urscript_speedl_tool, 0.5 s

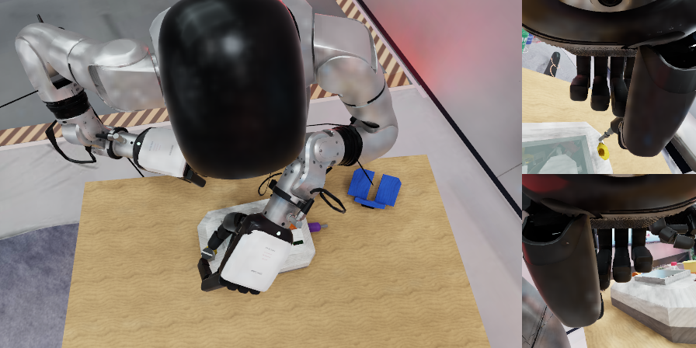R -95 621 298, 58 80 17, 81 -54 -24, 26, tips 5 93 209, -10 166 199, -14 78 131, -32 80 122, -51 87 115. L -93 582 93, -82 49 29, 35 3 93, 18, tips -58 -98 195, -70 -161 185, -50 -79 119, -66 -79 108, -83 -84 96. Camera 895, 0 92 40, 100 0 0

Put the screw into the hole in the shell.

speedl(in_tool([0.000, 0.000, 0.000, 0.00, 0.00, 0.00]), a=5) # right
rq_move(182) # right
set_thumb([0.000, 0.000, 0.000]) # right
set_index([0.000, 0.000, 0.000]) # right
set_middle([0.000, 0.000, 0.000]) # right
set_ring([0.000, 0.000, 0.000]) # right
set_little([0.000, 0.000, 0.000]) # right
speedl(in_tool([0.000, 0.001, 0.000, 0.00, -0.01, 0.00]), a=5) # left
rq_move(255) # left
set_thumb([0.000, 0.000, 0.000]) # left
set_index([0.000, 0.000, 0.000]) # left
set_middle([0.000, 0.000, 0.000]) # left
set_ring([0.000, 0.000, 0.000]) # left
set_little([0.000, 0.000, 0.000]) # left
